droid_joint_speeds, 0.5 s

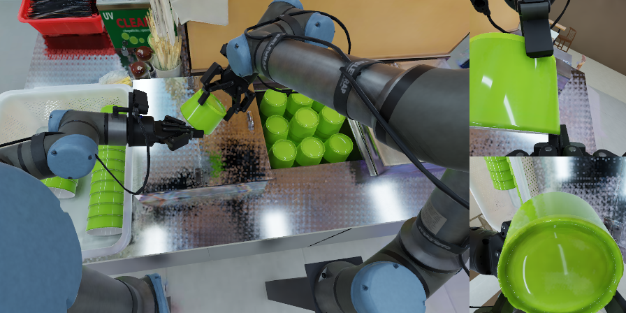R joints -67 -113 -95 -86 144 5, 465 -21 303, -52 64 -56, -14 -72 -68, 85. L joints -76 -98 -132 -72 21 98, 425 20 271, 3 -96 -29, -90 -16 42, 4. Camera 62 15 878, 42 -12 -90, -14 -99 6

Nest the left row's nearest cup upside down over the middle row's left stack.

[0.00, 0.00, 0.00, 0.00, 0.00, 0.00, 0.22, 0.00, 0.00, 0.00, 0.00, 0.00, 0.00, 0.60]
